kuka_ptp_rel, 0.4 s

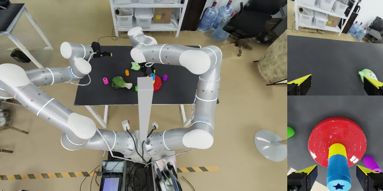R joints 49 -58 -20 92 -20 2 4, 522 -91 114, -30 -33 -90, 73 -68 0, 66. L joints 17 -27 -4 114 14 85 25, 690 277 169, 57 -49 -66, -32 -87 38, 85. Camera -182 -13 1023, 49 -2 -87, -1 -100 1

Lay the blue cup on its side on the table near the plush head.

R: PTP_REL {A1 -0.26, A2 0.25, A3 -0.15, A4 1.81, A5 -0.35, A6 1.71, A7 0.32}
R: GRIP(65.4)
